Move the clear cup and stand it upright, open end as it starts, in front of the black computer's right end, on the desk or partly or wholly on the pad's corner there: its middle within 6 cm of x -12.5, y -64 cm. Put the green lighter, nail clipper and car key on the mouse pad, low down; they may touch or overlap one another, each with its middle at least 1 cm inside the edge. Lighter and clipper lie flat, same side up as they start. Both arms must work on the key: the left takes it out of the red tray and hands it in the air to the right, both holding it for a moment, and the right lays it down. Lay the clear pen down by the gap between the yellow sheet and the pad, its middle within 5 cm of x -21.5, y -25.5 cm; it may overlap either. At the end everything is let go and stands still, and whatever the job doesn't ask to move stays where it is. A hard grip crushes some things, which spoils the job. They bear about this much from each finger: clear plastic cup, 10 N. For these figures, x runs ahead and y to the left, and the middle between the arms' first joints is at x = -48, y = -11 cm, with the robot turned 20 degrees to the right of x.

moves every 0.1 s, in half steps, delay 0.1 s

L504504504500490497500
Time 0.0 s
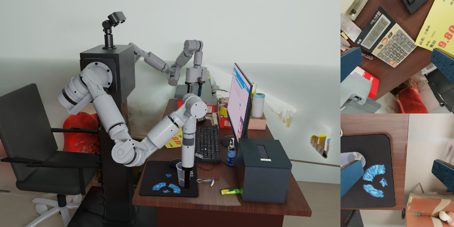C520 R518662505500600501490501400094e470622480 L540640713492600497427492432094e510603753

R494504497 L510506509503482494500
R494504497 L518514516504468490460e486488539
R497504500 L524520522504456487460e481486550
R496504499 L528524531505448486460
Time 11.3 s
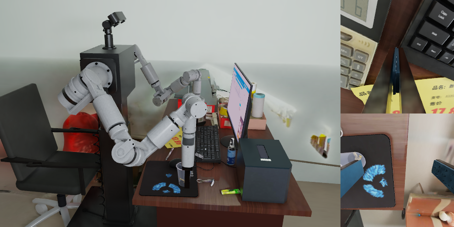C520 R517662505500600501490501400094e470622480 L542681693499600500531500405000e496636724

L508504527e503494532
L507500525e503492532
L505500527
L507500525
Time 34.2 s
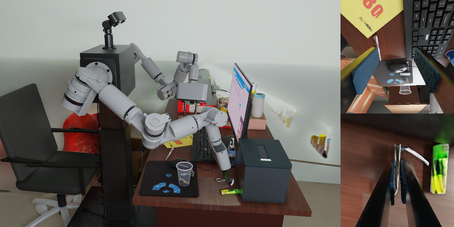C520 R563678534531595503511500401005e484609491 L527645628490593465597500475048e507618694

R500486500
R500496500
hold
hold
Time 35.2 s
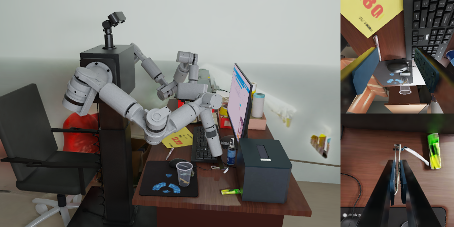C520 R553663541531595497486501401005e487606494 L527645628490593465597500475048e507618694

R405452557499554501495
R396468554497554500495
R395480553499556499495
R390492552500558500495
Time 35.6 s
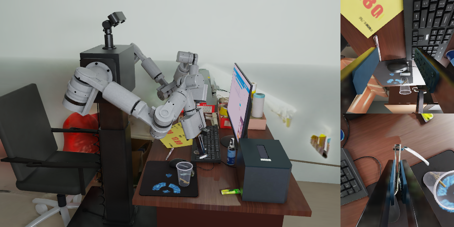C520 R531656552526595483444501417005e490608509 L527645628490593465597500475048e507618694

R390500552500558500495
R390508549499558501495
R386514548500556503495e481530580
R389530542501554501495e485516552
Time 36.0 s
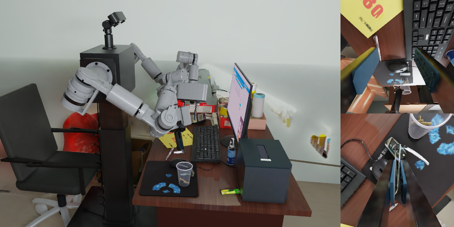C520 R507657562516595473412501453005e487616526 L527645628490593465597500475048e507618694

R391544536500552500495
R409566522499542501495
R425586510500532503495
R451580504500520500495e466544490
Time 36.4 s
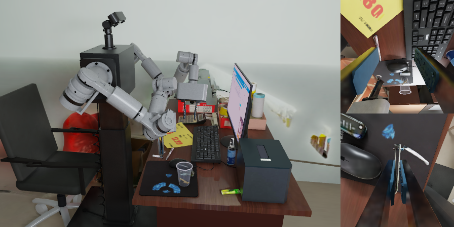C520 R487671568505595470401501485005e481623532 L527645628490593465597500475048e507618694

R475568501499510501495e478528485
R492546500
R497528500
R499512499500500500517
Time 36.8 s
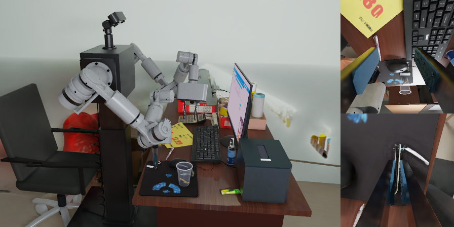C520 R483682568503595470401500490005e477629531 L527645628490593465597500475048e507618694

R499502499500500500517
R500500500500500500510
hold
hold
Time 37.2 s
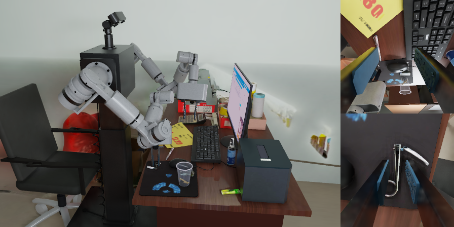C520 R483682568503595470401500490021e478628531 L527645628490593465597500475048e507618694

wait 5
R502474507500498500500
R505448515
R543430512500484497516
R578420504500468497516
R600432480498458496507
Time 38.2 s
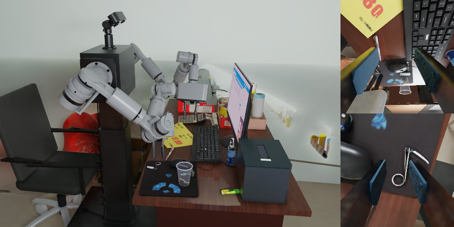C520 R492668570508595470403501477037e483620530 L527645628490593465597500475048e507618694

R613446460498448496500
R616464441497444494500e548408403
R613478433497442494500e533414387
R611484426496442496500
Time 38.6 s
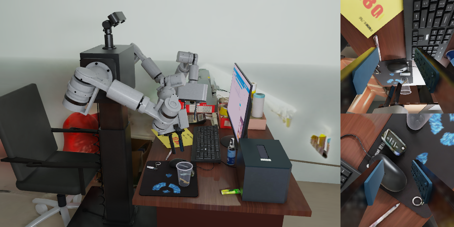C520 R520660557526594476427503432037e492603511 L527645628490593465597500475048e507618694

R611490423497442494500
R608498417498442496500
R604502413497442497500
R598514411498444496500
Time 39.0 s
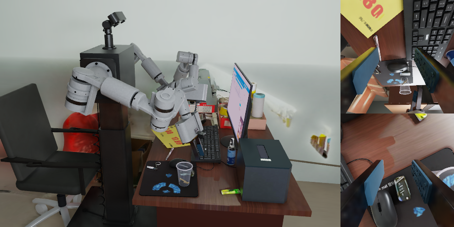C520 R540659543535593487462502408037e489595490 L527645628490593465597500475048e507618694

R592524405498446496500
R574538405498450496500
R561550410498456496500e446524437
R538546429499470499500e462526462
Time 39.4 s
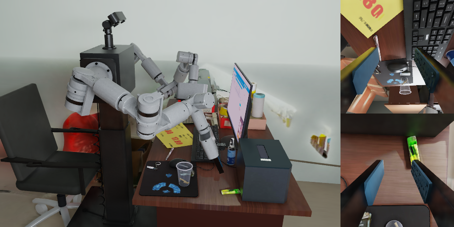C520 R558667523541591501503499400037e480594473 L527645628490593465597500475048e507618694

R518538451501484499500
R507520477501492499500
R501506493
hold
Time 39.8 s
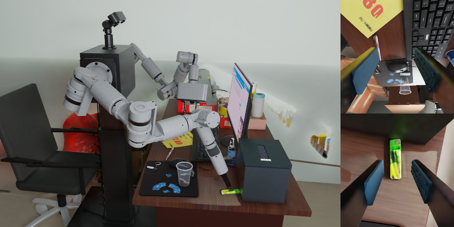C520 R560672516541591504510500400037e475598469 L527645628490593465597500475048e507618694

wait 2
R509518502
R517534505
R519538506
R517536505
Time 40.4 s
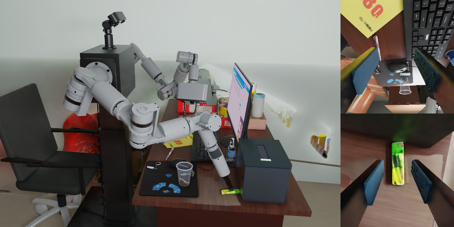C520 R563677517541591505510501400037e476600471 L527645628490593465597500475048e507618694

R513530504
R511526502
R507516501500498500491
R501504501500498500491
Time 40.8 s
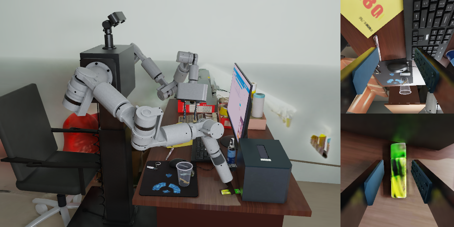C520 R565683517541591505511500401032e477602474 L527645628490593465597500475048e507618694

R500500500500500500482
R500500500500500500482
R500500500500500500485
R500500500500500500486
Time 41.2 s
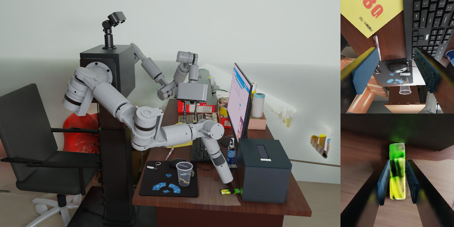C520 R565683517541591505511500401020e477602474 L527645628490593465597500475048e507618694

R500500500500500500491
R500500500500500500491
R494484500500500500491
R490468499
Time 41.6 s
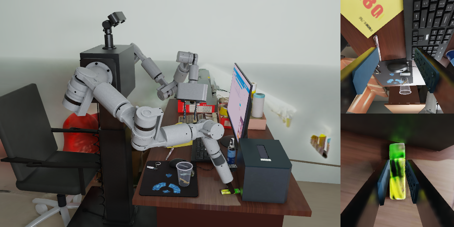C520 R565682518541591505511500401020e477602474 L527645628490593465597500475048e507618694

R491468498
R491472498
R496484499
R499496499
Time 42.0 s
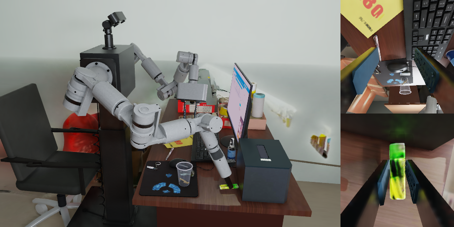C520 R563676517542591505511500401020e477599472 L527645628490593465597500475048e507618694

hold
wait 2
R497488530500510500490
R494474560500520500490
R476464589500536500490
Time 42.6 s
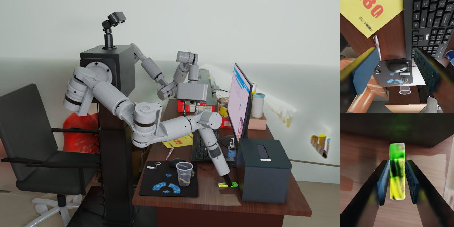C520 R562673524541591502502501400020e480599477 L527645628490593465597500475048e507618694

R459460604500552500490
R441466597497556500490
R424476583497560500490
R414484570500562500490e526532605
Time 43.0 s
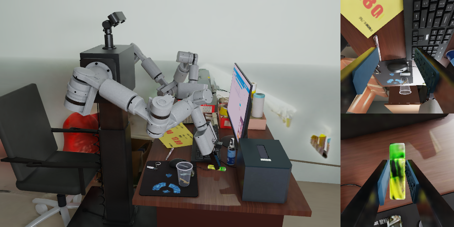C520 R549666543537591483457501410020e489600496 L527645628490593465597500475048e507618694

R408488559500562500490e513538604
R402496551499562501490
R399498548499562501490
R394506533500564500490
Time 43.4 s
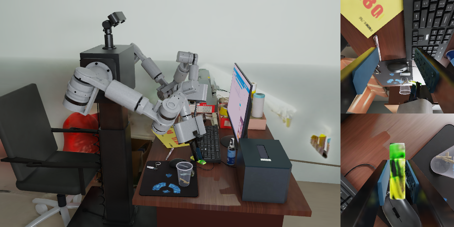C520 R528665554524591467418501442020e491608515 L527645628490593465597500475048e507618694

R386512521500564500490
R388528487500554503490
R392544455500544503490
R423560454499528501490e470544456
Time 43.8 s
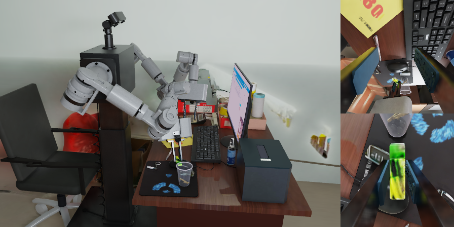C520 R504671552508592461402501482020e486618522 L527645628490593465597500475048e507618694

R452570467500516500490e475528456
R478550483500508500490
R494534495
R500516500500500500518
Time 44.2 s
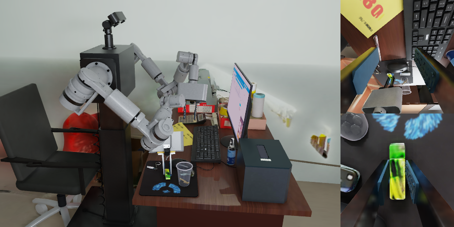C520 R498682547505592460400501490020e481624516 L527645628490593465597500475048e507618694

R500504500500500500518
R500500500500498500510
hold
hold
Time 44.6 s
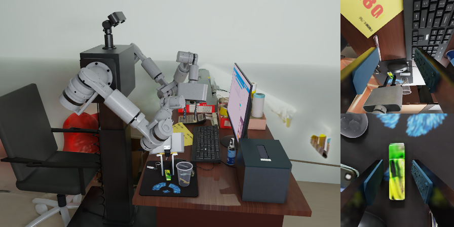C520 R498682547505591460401501489038e482623516 L527645628490593465597500475048e507618694

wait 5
R501476511
R504452522
R539436525511494502540
R569426522522488506540
R577420487534482510535e536420416
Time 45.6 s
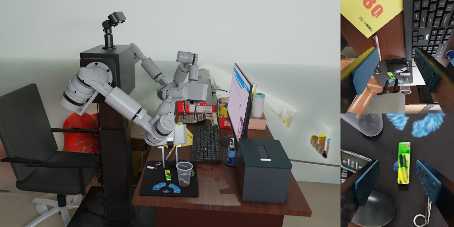C520 R505670552505594467401499484062e485617513 L527645628490593465597500475048e507618694

R576418456546474512522e518420365
R553432427547476511508
R530450414544478511500
R508476423530486509500
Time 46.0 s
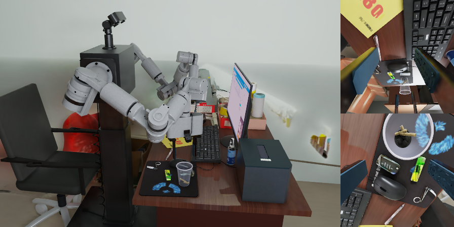C520 R517655539499600502407500462084e486605491 L527645628490593465597500475048e507618694

R488498443517494505500
R489504471507498501500
R497500492
hold
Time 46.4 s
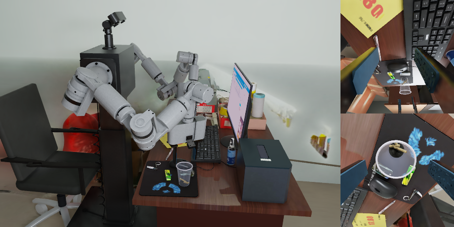C520 R516655531497600509408501460084e479605478 L527645628490593465597500475048e507618694

hold
hold
R500516503500486500500
R500530506500474500500
R497538506500482500500
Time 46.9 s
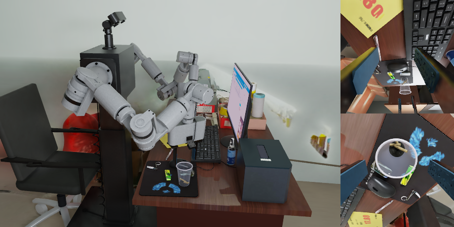C520 R516657532496599509413501451084e479606478 L527645628490593465597500475048e507618694

R497540506500490500500
R497538503
R497534503
R499520501500500500485
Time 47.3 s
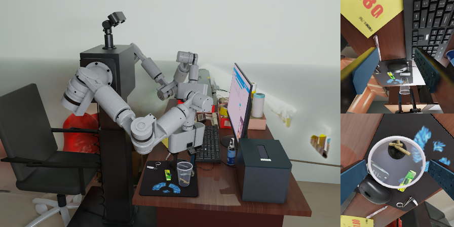C520 R515665533495599509415501447084e477609479 L527645628490593465597500475048e507618694

R500504500500500500485
R500500500500500500493
hold
hold
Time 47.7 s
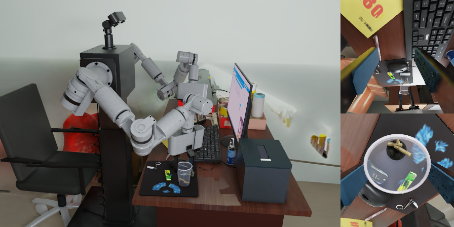C520 R515666533495599509415501447070e477610479 L527645628490593465597500475048e507618694

hold
R500484500
R500468500
R501466499
R500470500
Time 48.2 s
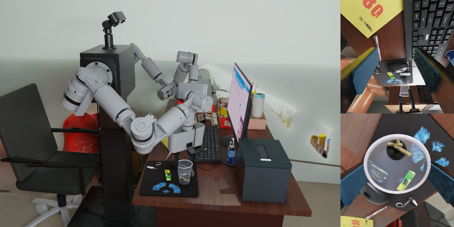C520 R515662533495600509415501447070e478608479 L527645628490593465597500475048e507618694

R500484500
hold
hold
hold
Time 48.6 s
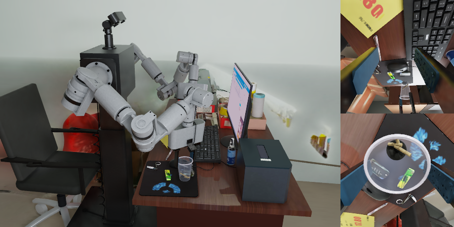C520 R515660533496600509415501447070e479606479 L527645628490593465597500475048e507618694

R518500489
R536502476
R560500458
R580500446
R594500439
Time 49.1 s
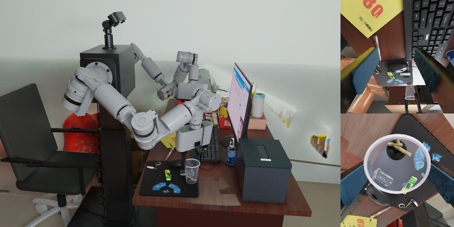C520 R527660524495599509416500447070e481603480 L527645628490593465597500475048e507618694

R599498433
R571514452
R545532471
R521534486
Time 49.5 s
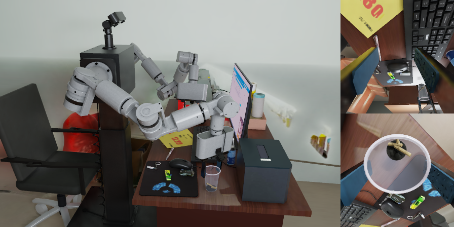C520 R543663514495599510415501447070e485598483 L527645628490593465597500475048e507618694

R504526498
R500514500500500500513
R500504500500500500513
R500500500500500500506
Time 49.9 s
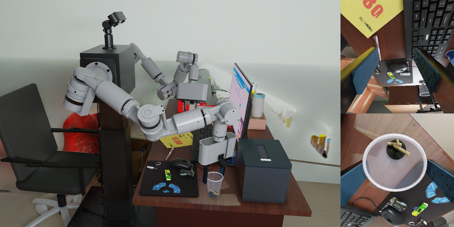C520 R544666513496599509415501447083e485599484 L527645628490593465597500475048e507618694

hold
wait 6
R500482500
R500462500
R501446501
